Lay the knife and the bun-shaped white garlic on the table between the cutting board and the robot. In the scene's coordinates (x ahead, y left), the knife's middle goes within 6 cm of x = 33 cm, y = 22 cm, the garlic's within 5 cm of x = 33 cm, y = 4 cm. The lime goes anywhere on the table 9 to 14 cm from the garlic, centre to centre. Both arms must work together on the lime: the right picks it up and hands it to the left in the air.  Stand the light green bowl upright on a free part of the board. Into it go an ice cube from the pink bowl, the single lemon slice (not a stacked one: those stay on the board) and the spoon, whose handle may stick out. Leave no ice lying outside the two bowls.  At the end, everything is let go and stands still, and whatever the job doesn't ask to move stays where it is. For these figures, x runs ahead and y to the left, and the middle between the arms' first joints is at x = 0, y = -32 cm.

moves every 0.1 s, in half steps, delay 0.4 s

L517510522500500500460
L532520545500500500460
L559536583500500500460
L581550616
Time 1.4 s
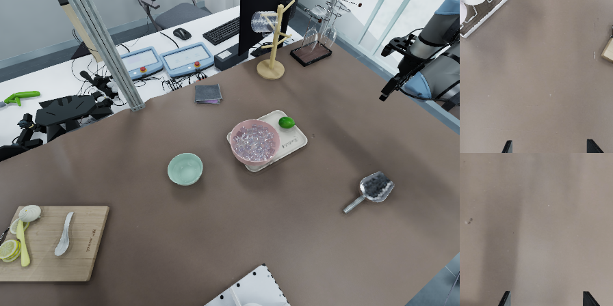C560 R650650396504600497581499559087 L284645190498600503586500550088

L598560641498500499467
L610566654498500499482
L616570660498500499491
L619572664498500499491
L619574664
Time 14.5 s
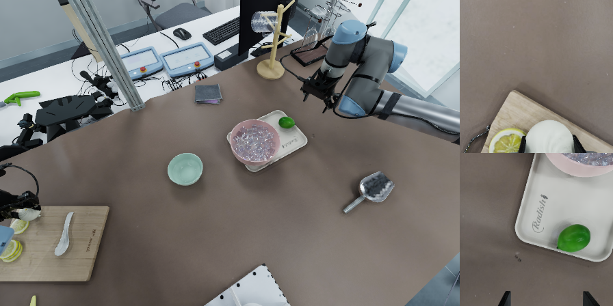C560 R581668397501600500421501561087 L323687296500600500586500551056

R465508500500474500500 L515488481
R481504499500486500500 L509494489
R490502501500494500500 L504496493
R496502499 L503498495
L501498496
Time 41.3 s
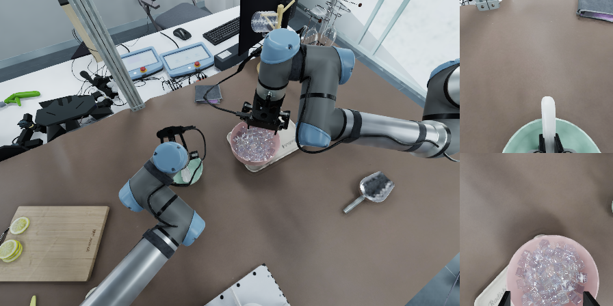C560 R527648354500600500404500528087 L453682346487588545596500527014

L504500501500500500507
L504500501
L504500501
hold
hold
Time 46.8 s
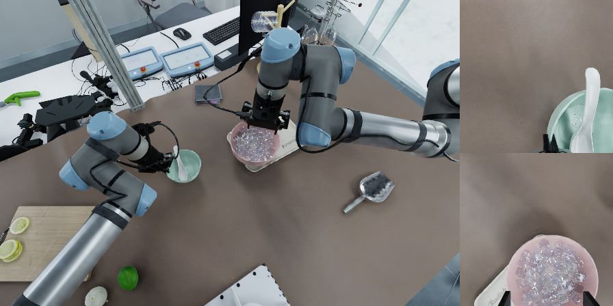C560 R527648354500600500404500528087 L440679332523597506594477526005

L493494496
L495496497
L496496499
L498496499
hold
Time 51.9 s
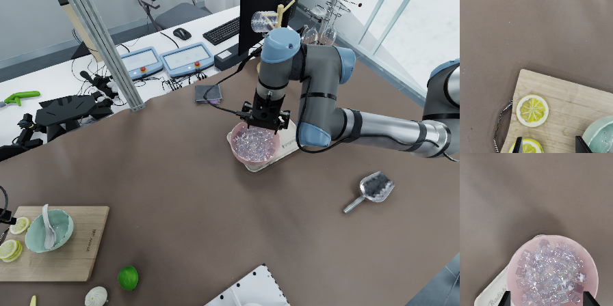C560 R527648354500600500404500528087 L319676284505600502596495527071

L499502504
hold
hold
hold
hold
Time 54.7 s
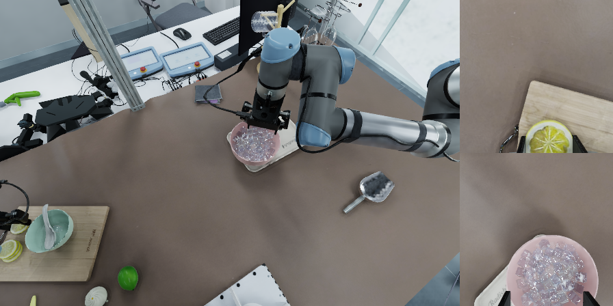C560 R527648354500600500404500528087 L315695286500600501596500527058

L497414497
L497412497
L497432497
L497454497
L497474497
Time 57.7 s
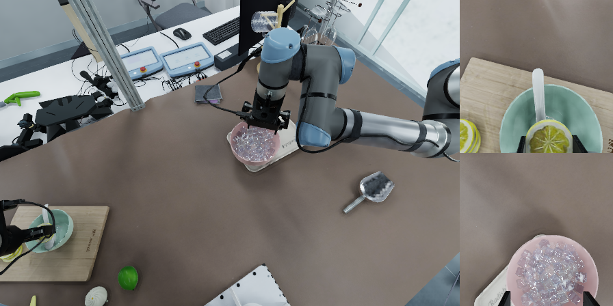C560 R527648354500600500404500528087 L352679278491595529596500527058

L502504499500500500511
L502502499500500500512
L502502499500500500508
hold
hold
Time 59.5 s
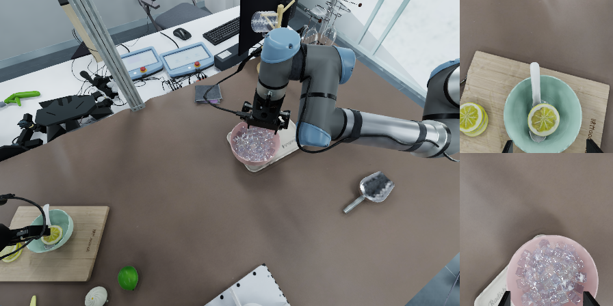C560 R527648354500600500404500528087 L356665272495598517596501527087

L506484490
L503490497
L502494499
L500496500
hold
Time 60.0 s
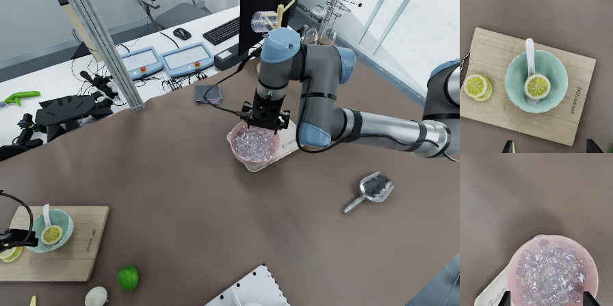C560 R527648354500600500404500528087 L361654264499600501596500527087

hold
hold
hold
hold
hold
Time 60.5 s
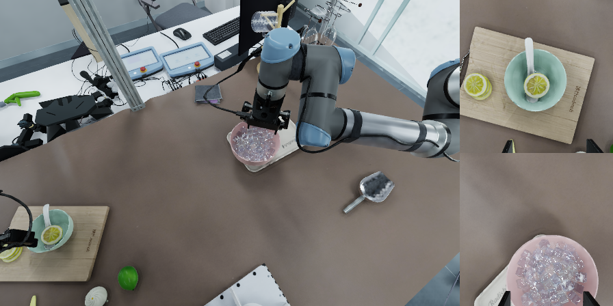C560 R527648354500600500404500528087 L361653264500600500596500527087

hold
hold
hold
hold
hold
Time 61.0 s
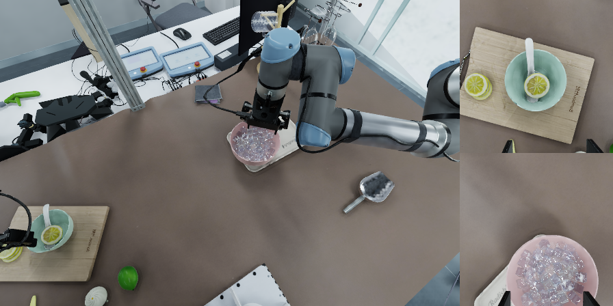C560 R527648354500600500404500528087 L361653264500600501596500527087

hold
hold
hold
hold
hold
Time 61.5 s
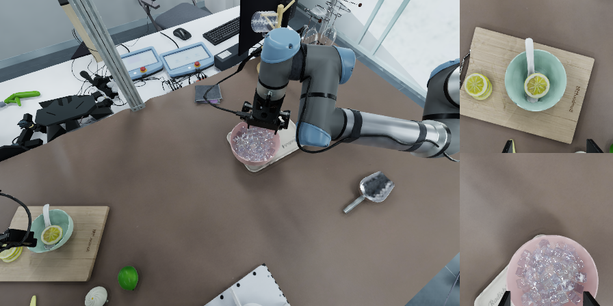C560 R527648354500600500404500528087 L361653264500600501596500527087

done
